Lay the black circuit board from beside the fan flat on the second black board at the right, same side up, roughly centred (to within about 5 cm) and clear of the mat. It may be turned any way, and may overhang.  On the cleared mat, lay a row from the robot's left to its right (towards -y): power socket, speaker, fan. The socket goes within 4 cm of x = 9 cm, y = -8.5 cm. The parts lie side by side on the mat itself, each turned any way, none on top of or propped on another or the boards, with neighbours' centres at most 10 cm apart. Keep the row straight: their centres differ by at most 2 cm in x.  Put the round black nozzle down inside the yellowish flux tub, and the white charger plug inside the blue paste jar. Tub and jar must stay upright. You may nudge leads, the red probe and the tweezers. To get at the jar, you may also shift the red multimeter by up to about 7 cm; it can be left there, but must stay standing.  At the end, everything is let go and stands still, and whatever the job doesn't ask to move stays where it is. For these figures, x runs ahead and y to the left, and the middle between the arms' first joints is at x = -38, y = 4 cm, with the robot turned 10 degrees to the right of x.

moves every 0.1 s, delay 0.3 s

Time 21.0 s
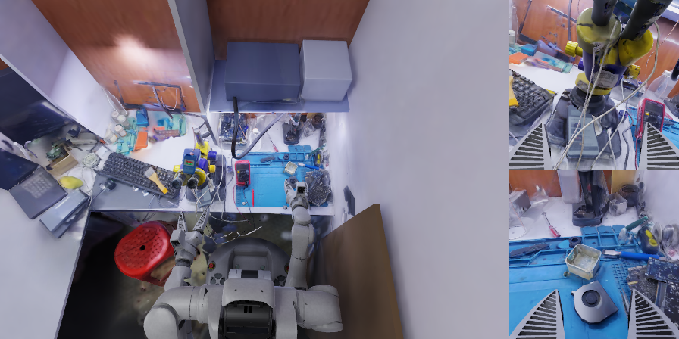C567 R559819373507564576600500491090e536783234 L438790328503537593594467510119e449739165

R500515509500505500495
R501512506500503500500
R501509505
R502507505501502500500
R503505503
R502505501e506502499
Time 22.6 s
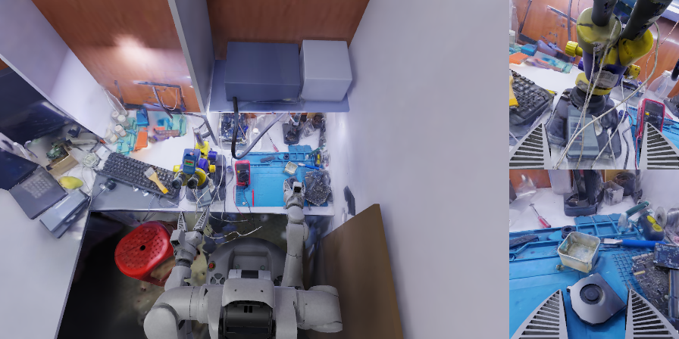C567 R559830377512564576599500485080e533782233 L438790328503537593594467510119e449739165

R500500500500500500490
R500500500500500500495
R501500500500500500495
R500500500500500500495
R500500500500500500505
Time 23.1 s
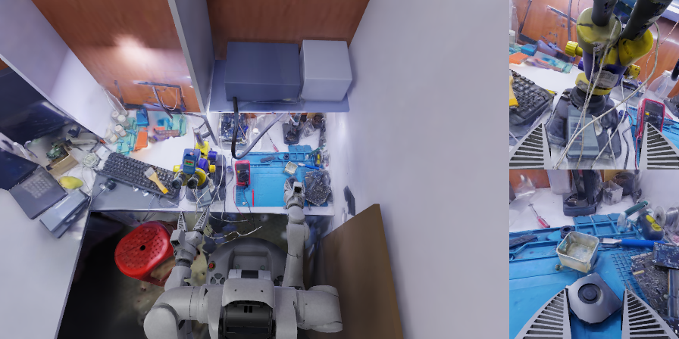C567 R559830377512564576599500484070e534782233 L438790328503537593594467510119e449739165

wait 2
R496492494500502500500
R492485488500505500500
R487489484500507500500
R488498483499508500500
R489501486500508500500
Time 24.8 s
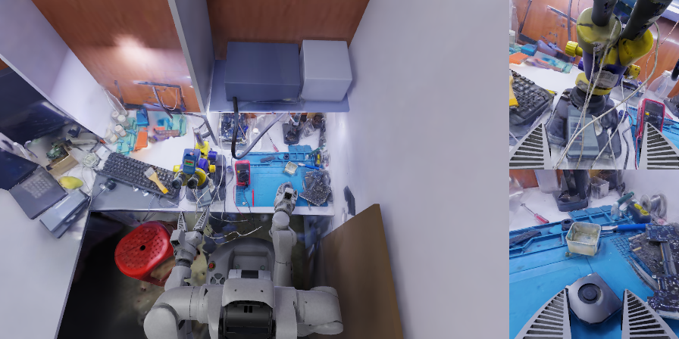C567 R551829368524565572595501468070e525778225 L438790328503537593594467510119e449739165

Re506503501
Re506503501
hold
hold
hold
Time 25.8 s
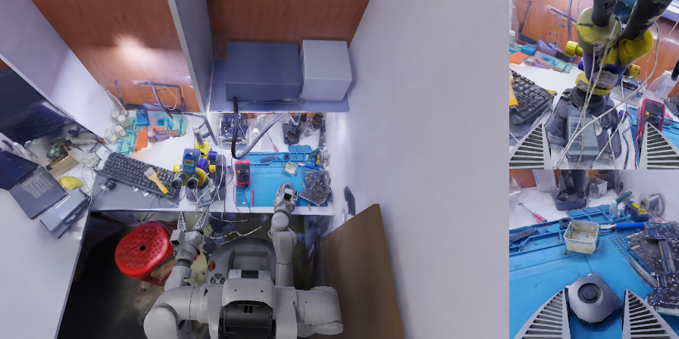C567 R552830367525564572594500467077e528779224 L438790328503537593594467510119e449739165

hold
R500492501
R500483501
R500474509502500499495
R500470515504500499495e506504513
R502470517504500498490e509506515
R502471517504500498490
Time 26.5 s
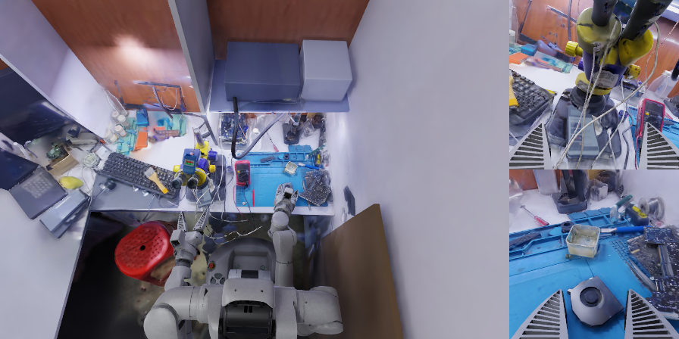C567 R551826368525564572595500467080e528779225 L438790328503537593594467510119e449739165

R501482511503500499493
R500492505
hold
hold
hold
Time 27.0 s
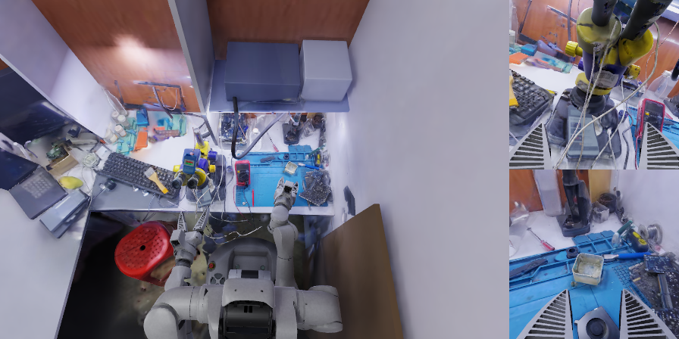C567 R551815374526560575594500467065e529781231 L438790328503537593594467510119e449739165

hold
R499500504e501500502
R497501514500496499500e503502510
R494503527500492498500e506503521
R496505538500490497500e509503532
R496506545499489497500e511502540
R498505548498488497500e513500547
R501503548498488498500e514497550
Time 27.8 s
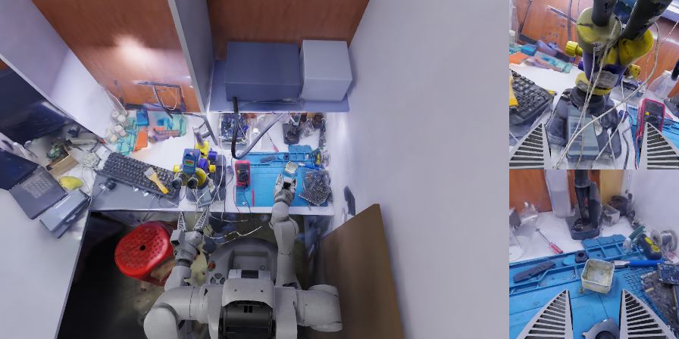C567 R549816381521560578597499475065e531781237 L438790328503537593594467510119e449739165

R505501546497488499500e514493550
R508499541496490501500e513490550
R509496534496492502500e512487546
R509494527496494502500e511487538
R509495520497496502500e509489530
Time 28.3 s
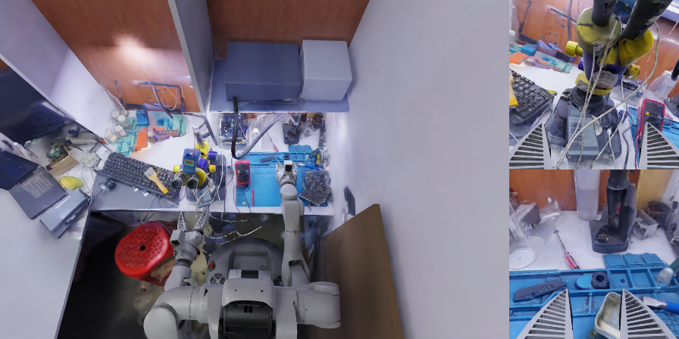C567 R547819403505563578600497496065e537780258 L438790328503537593594467510119e449739165

R508495513e505492519
R506498505e502496508
R504501501
R504502499
R504502499
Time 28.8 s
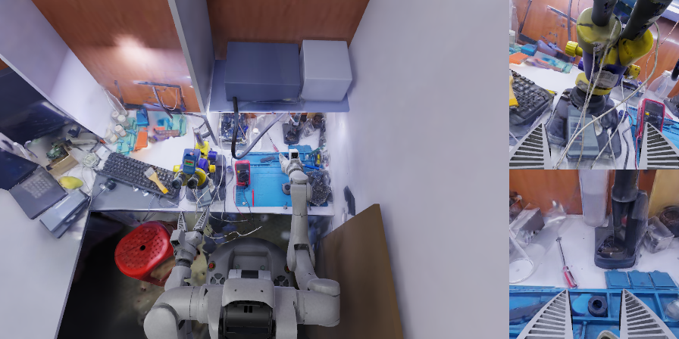C567 R550817413496566575600500505065e542775272 L438790328503537593594467510119e449739165

R504501499
R504501499
R502501500
hold
hold
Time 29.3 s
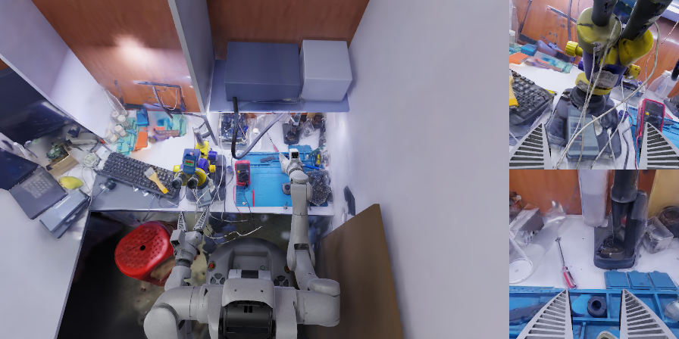C567 R550817413496566575600500505065e542775273 L438790328503537593594467510119e449739165

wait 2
R500508505499500500495
R500514509499500500495
R499512511500499500490
R498510508501500500490
R499509505501500500490
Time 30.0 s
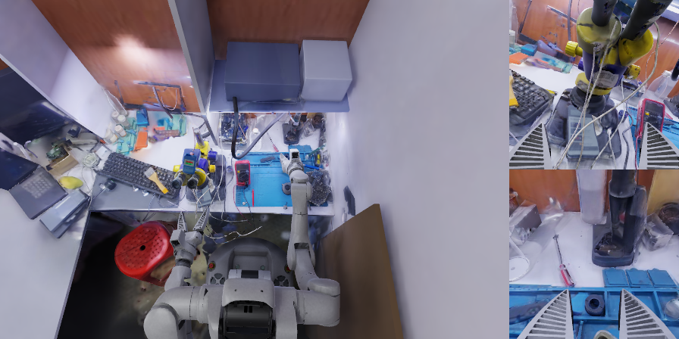C567 R551820414497567574600500504061e542775273 L438790328503537593594467510119e449739165

R498509503
R498508501
R498507500
R498507500
R498508499
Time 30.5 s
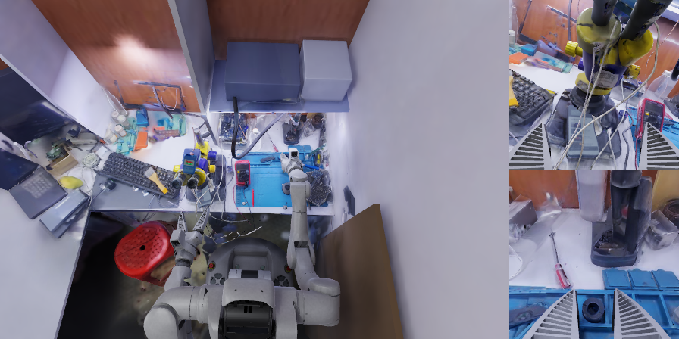C567 R551824417497567574600499505046e542774274 L438790328503537593594467510119e449739165

R498508498
R498509498
R497507498
R497505498499500501495
R497503498500500501495
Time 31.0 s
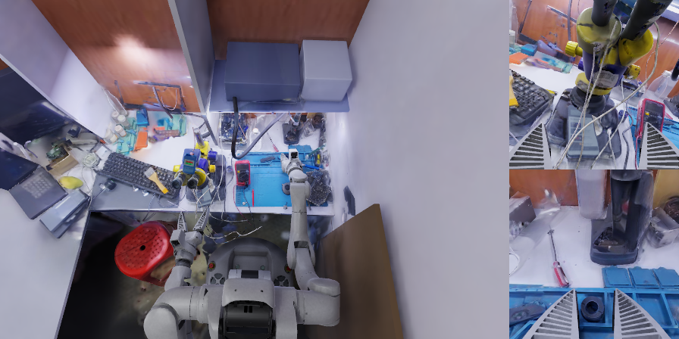C567 R551826418497567575600499505046e542774274 L438790328503537593594467510119e449739165

R498502499500500501490
R498502499500500501490
R498502499500500501490
R499502499500500500490
R500502499500500500490
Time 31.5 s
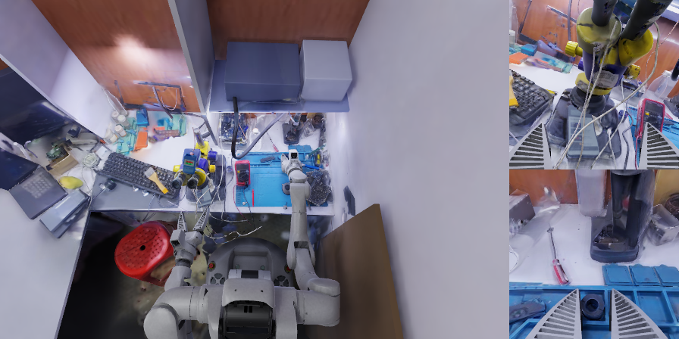C567 R551828418497567574600500505035e542775274 L438790328503537593594467510119e449739165

R500502499500500500491
R500502499499500500495
R500501499499500500495
R500501499499500500495
R500501499500500500505
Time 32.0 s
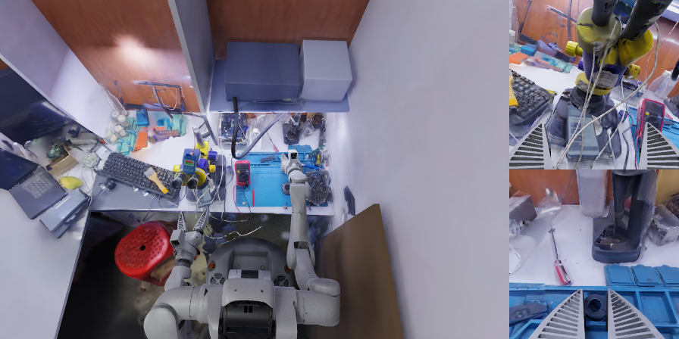C567 R551828418496566575600500505028e542775274 L438790328503537593594467510119e449739165

hold
hold
R500489499
R500478499
R501467497503500500500
R502462495504499500500
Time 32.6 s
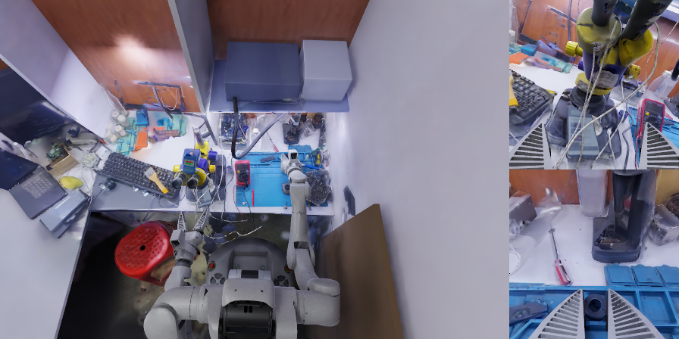C567 R551827417496567574600500505028e542775274 L438790328503537593594467510119e449739165

R506476482504499500500
R509491475503500499500
R508500473
R505500480
R503499485502499500500
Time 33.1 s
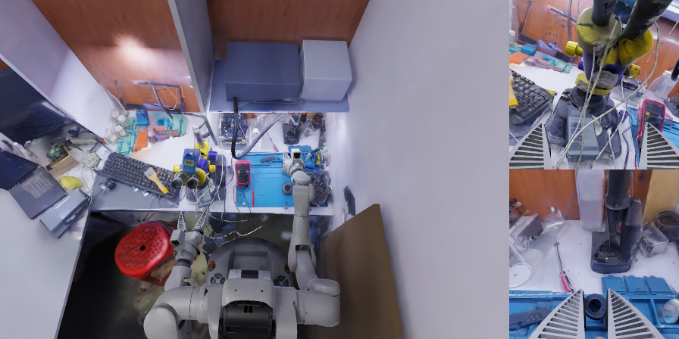C567 R552815412496564577600501505028e543777271 L438790328503537593594467510119e449739165

R503499488
R503499489
R503498492
R502498493
R502498495e495501492
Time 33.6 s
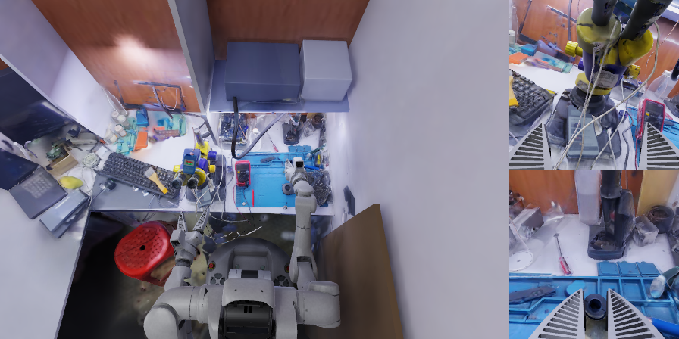C567 R554816403496563578600500505028e544781261 L438790328503537593594467510119e449739165

R501498495e494501493
R500498496
R501497496502500500500
R502497497
R502497499
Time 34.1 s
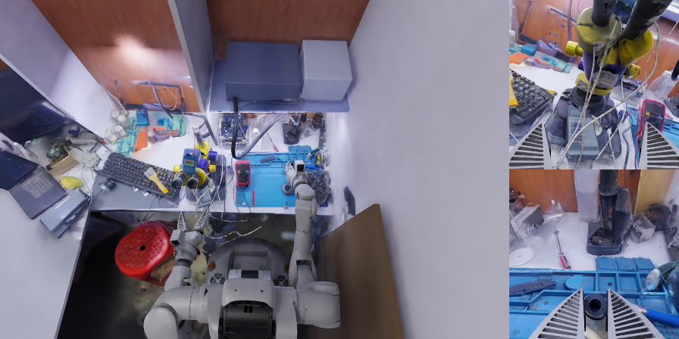C567 R555816400496563578600500505028e544782258 L438790328503537593594467510119e449739165

R502497501
R501496502
R501496502
R501496502
R501496502
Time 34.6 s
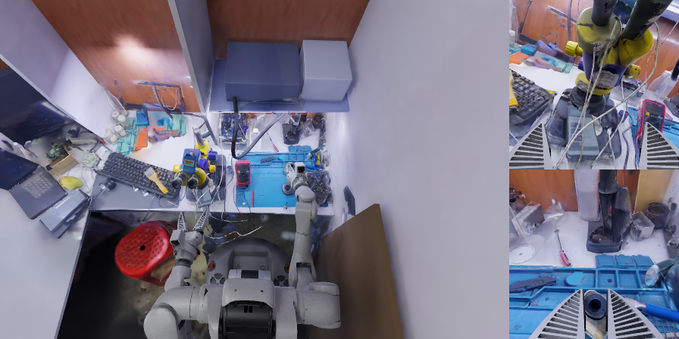C567 R556816398496562578600500505028e544782256 L438790328503537593594467510119e449739165

R500497501
hold
hold
hold
hold
R500505499
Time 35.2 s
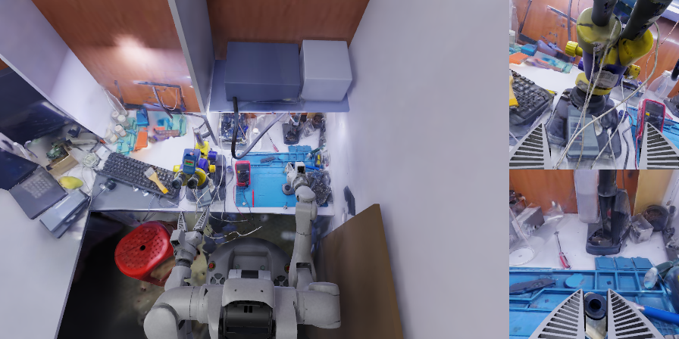C567 R556815398496562579600500505028e544782256 L438790328503537593594467510119e449739165

R500509498
R500512497
R500508498
R501506499
R501506500
R501507500
R500507499
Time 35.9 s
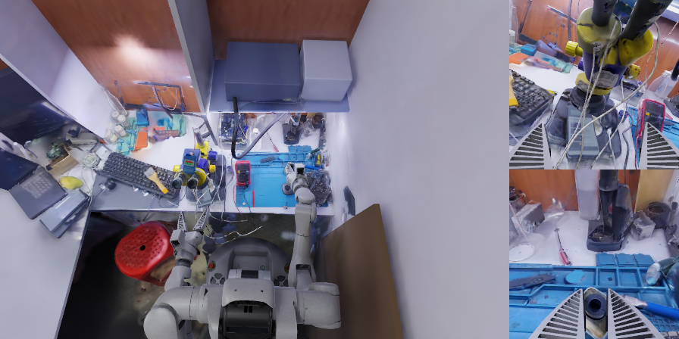C567 R556818398496561579600500505028e543783254 L438790328503537593594467510119e449739165

R500507499
R499507500
R499504500
R499502500
hold
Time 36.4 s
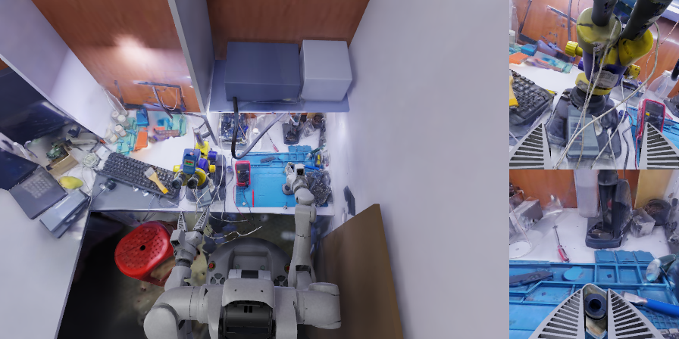C567 R556821398496561579600500505028e543783253 L438790328503537593594467510119e449739165

hold
R499501500500500500514
R499501500500500500508
R499501499500500501505
hold
hold
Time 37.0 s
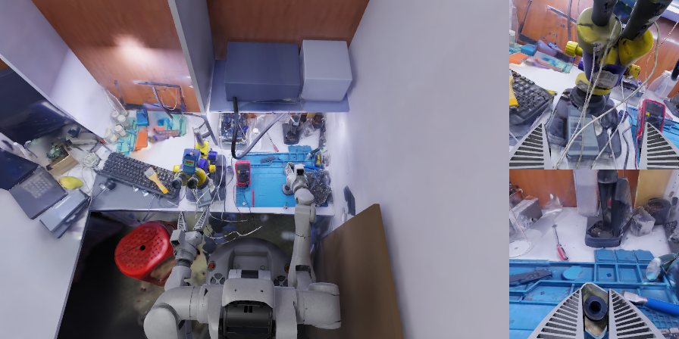C567 R556822398496561579600499505034e543783253 L438790328503537593594467510119e449739165

hold
R498491501
R498482501
R496482502500500500528
R496485503501500499528
R497489503501500499540
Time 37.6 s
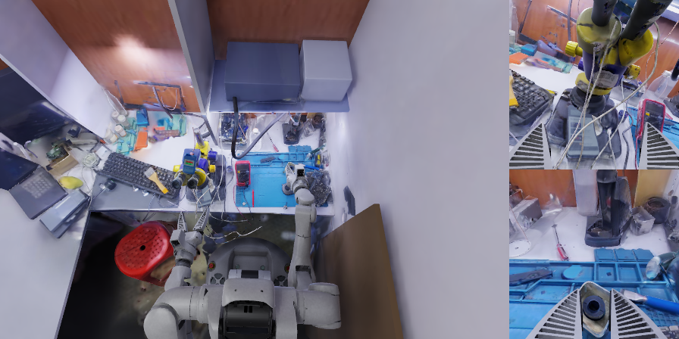C567 R556821397496562579600500505036e543783253 L438790328503537593594467510119e449739165

R498489504501500499527
R498489504501500499539
R498489504501500500527
R499492503501501500515
R500495502e494498501
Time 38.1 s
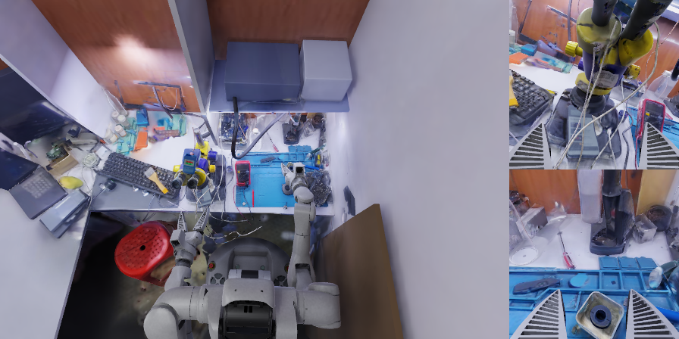C567 R554815398495561579600500505090e542782255 L438790328503537593594467510119e449739165

R501497501
R499498501
R501498501
R501498501
hold
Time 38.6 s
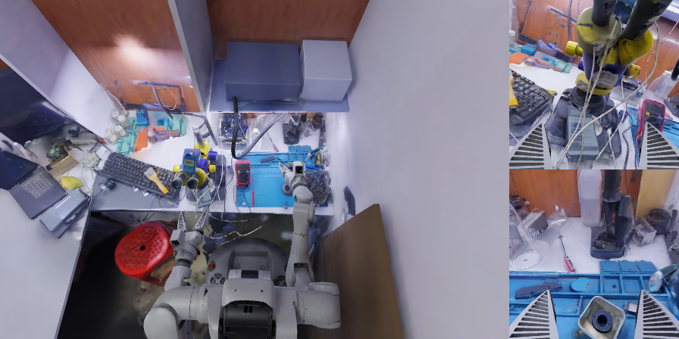C567 R553813399496561580600501505109e541782255 L438790328503537593594467510119e449739165

hold
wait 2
R490501504499498500500e501499505
R466506513497493500500e501496516
R442513519495488499500e501492527
R435515521494486498500e500488533
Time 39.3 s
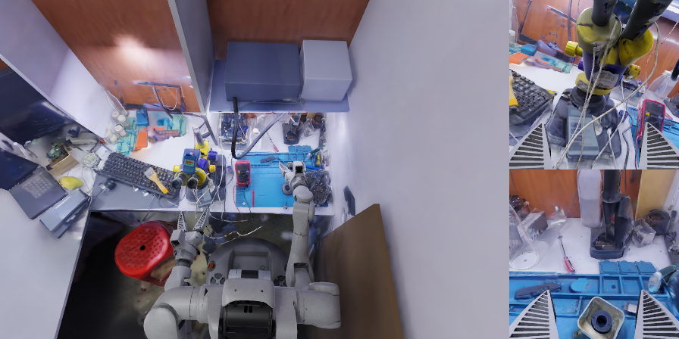C567 R553813399496560580600500505109e541781257 L438790328503537593594467510119e449739165

R446514517494488497500e501487533
R466509511495492498500e501490524
R489504505498497499500e501495512
R498501501
hold
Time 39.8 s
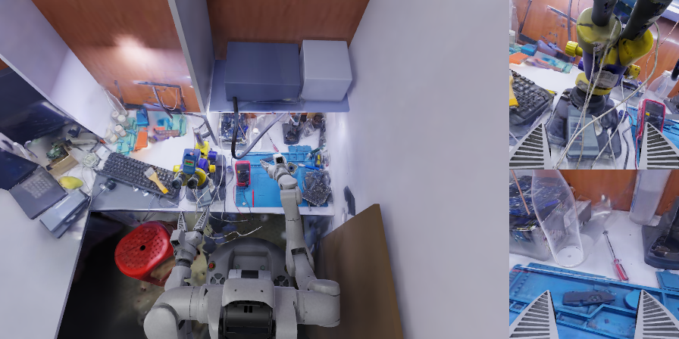C567 R527819407483567572597499524109e541778267 L438790328503537593594467510119e449739165

R499502499
R499502499
R499501499
R499502499
hold
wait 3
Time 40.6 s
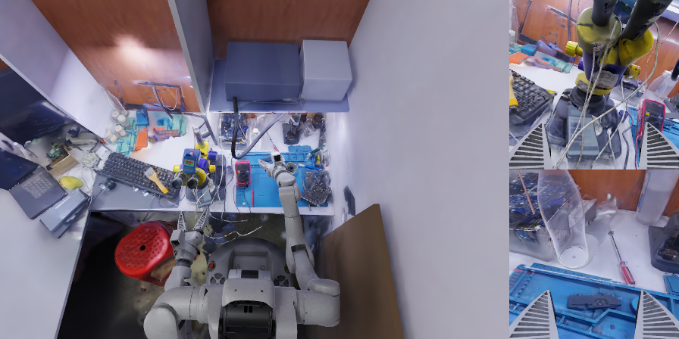C567 R525820408482568571597499526109e541777270 L438790328503537593594467510119e449739165

R499508504500502500495
R498515507500503500495
R497515507499503500494
R499513504499502500495
R501509505
R503507505
R503504503
R502503502
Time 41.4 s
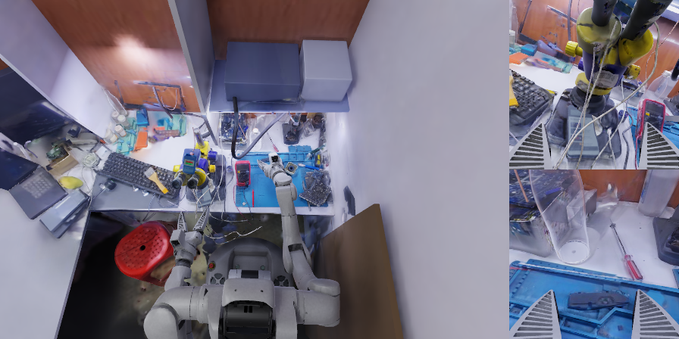C567 R523826410484569571597499523100e538776270 L438790328503537593594467510119e449739165

R502504502
R502505501
R502506500
R502507500
R502505500
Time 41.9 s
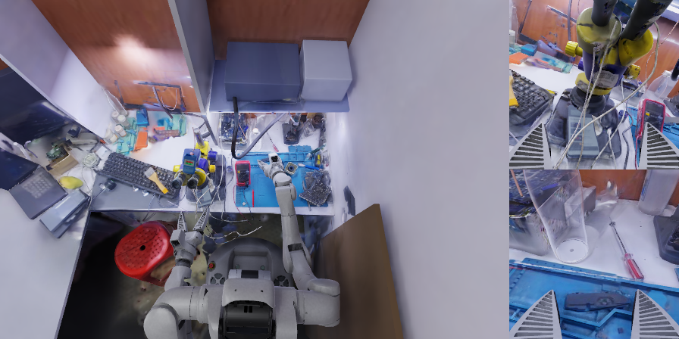C567 R523829411484568571597499523099e538776270 L438790328503537593594467510119e449739165

R502503500500501500495
R502501500500501500495
R501501499500501500494
R502501499500501500494
R502501500500500500494
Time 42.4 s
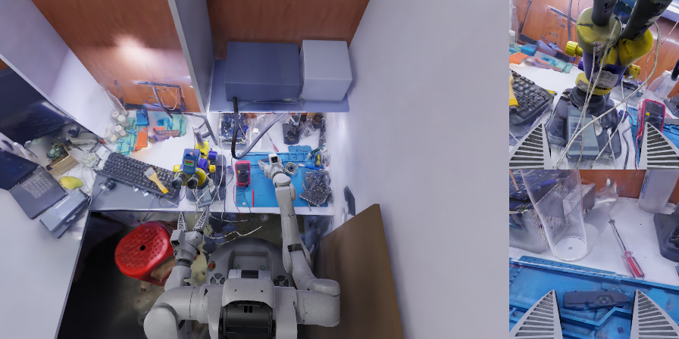C567 R524830412484568571597499523096e538776270 L438790328503537593594467510119e449739165

R502501500500500500494
R502500500500500500494
R501500500500500500495
R501501500500500500495
R500501500500500500507
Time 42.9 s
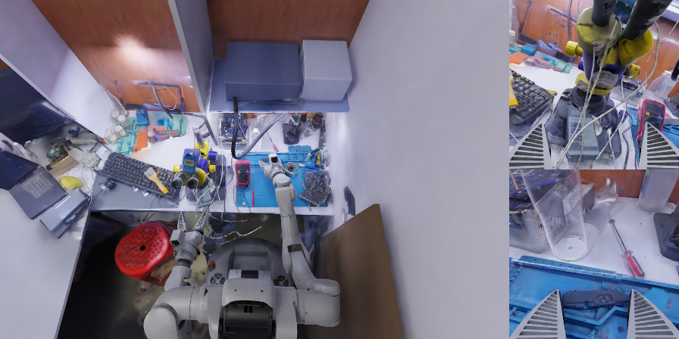C567 R524830411484568572597499522087e538776269 L438790328503537593594467510119e449739165

R500500500
hold
hold
R503489496
R506478493
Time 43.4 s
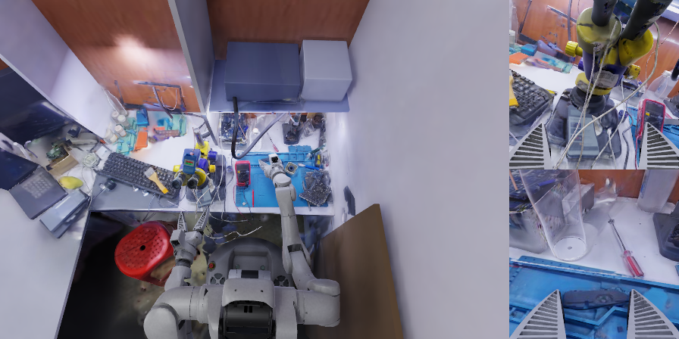C567 R524830412484568572597499522087e538776269 L438790328503537593594467510119e449739165

R506481481500503500500
R505489469500505499500
R501497468499504500500
R500500468499505500500
R502501465500506500500
R499502462500505500500
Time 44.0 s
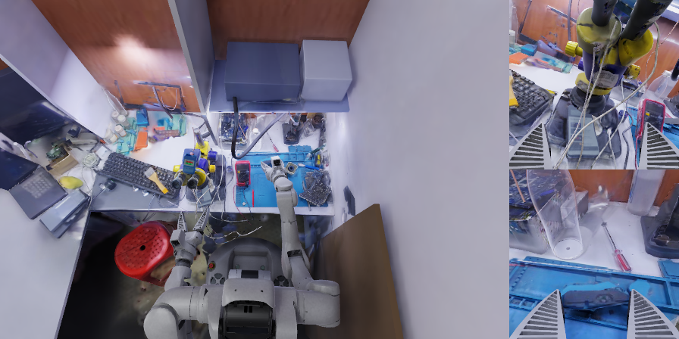C567 R527823404488568572598499518087e536778263 L438790328503537593594467510119e449739165

R501503461499505500500
R501502460499506500500
R502502462500506500500
R501502461500506501500
R502501464500506501500
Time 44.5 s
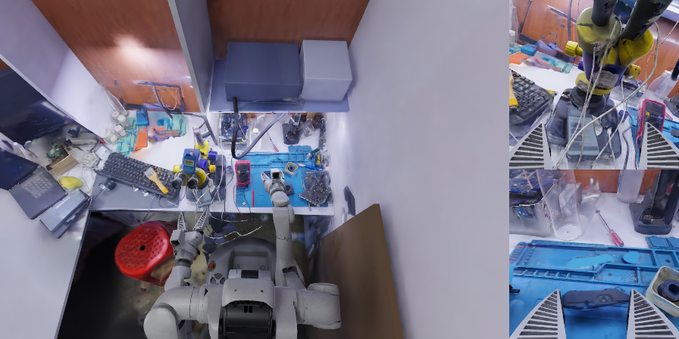C567 R528823387495568573600498509087e530780247 L438790328503537593594467510119e449739165

R501501468499505500500
R501501479499503500500
R501504484500502500500e501499483
R501506486500502500500e502499483
R498506487500502500500
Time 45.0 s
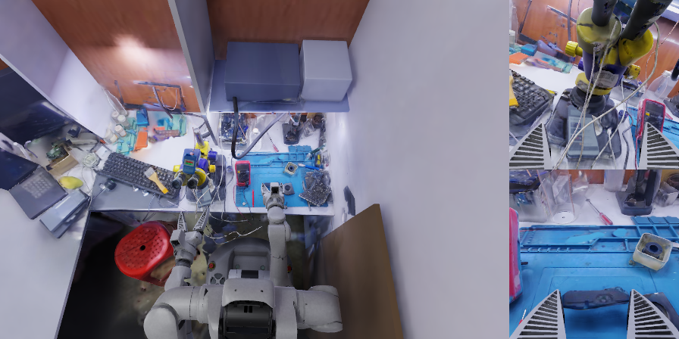C567 R528824371501568573600499500087e524778230 L438790328503537593594467510119e449739165

R498504491
R497504496
R498504499
R498505500
R499505500e508504498
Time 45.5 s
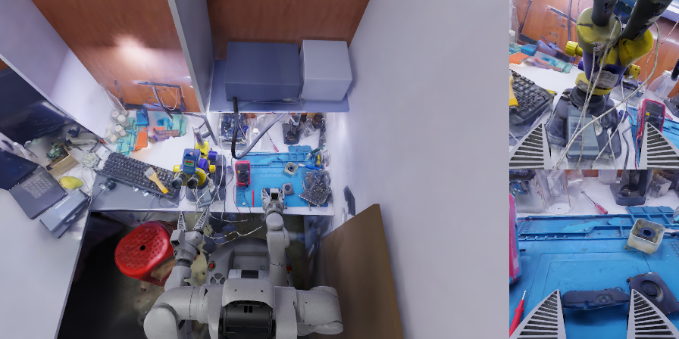C567 R529827365504569573600498496087e524777224 L438790328503537593594467510119e449739165

R499505500e509504499
R502505501
R500503502
hold
hold
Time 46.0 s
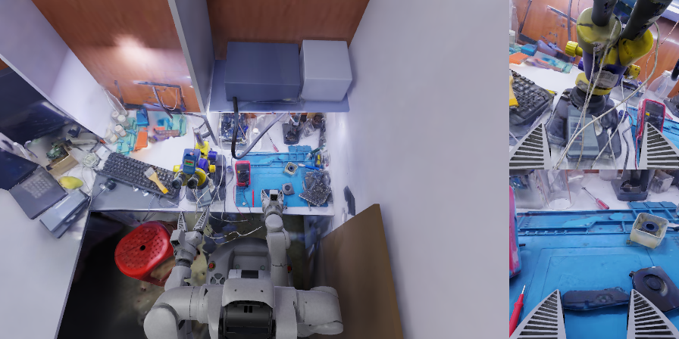C567 R529830364504569573600498496087e526778222 L438790328503537593594467510119e449739165

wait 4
R500500500500500500514
R500500500500500500510
R500500500500500500506
hold
hold
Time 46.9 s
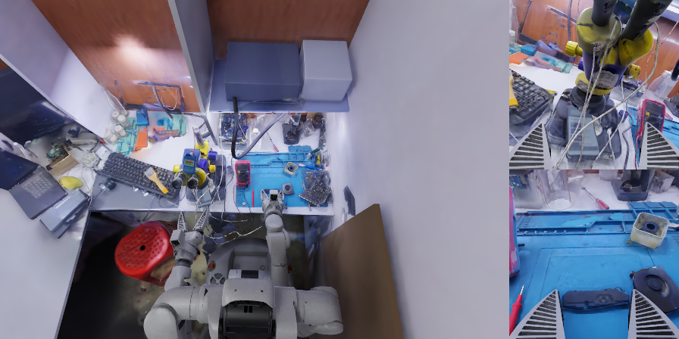C567 R529830365504568573600498496093e526778222 L438790328503537593594467510119e449739165

hold
R501490499500500500495
R502480498501500500495
R503475496502500500494
R507476494502500500494
R506487495501500500494
R502496497500500500494
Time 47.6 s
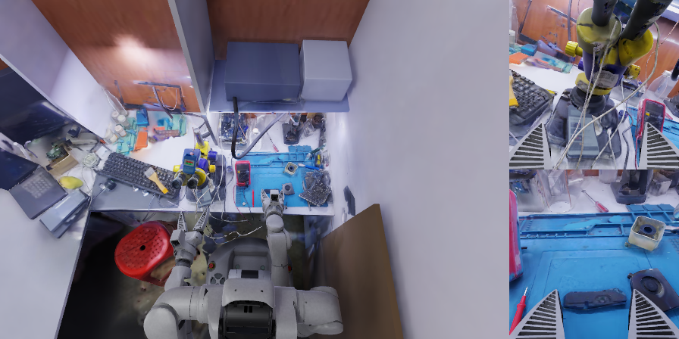C567 R529826364503568573600499496090e526778222 L438790328503537593594467510119e449739165

R500500498500500499494
R500500499500500499494
R500499500500500500494
R501499500500500500494
R500499500500500500494
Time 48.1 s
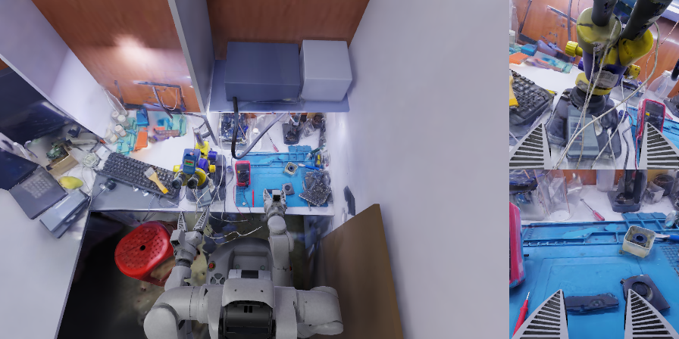C567 R530821362504567574600499496078e527778221 L438790328503537593594467510119e449739165

R500500500500500500494
R500500500500500500495
hold
hold
hold
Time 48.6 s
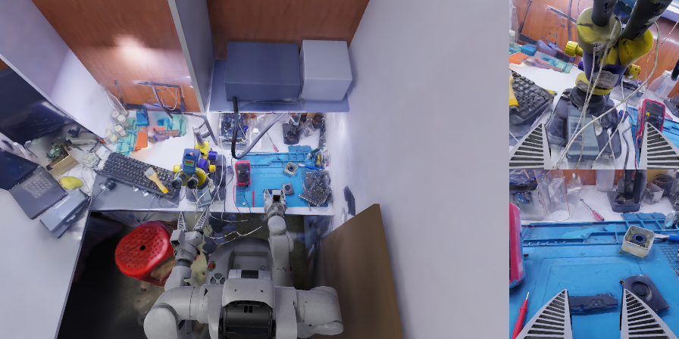C567 R531821362504567574600499496066e527778221 L438790328503537593594467510119e449739165

R504501495e503500494
R515505483501501501500e509498476
R529508467502502501500e518494455
R533506455503501501500e524488439
R531500451504499500500e526481435
R523495457503498500500e523479443
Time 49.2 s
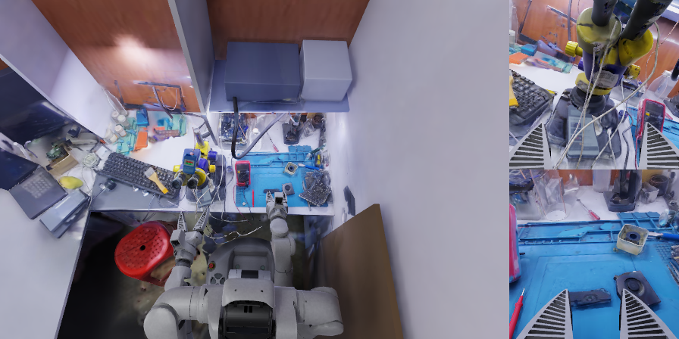C567 R535821358504566575600500495065e529777215 L438790328503537593594467510119e449739165

R512495470e516483463
R504498486e508492483
R500500496
hold
hold
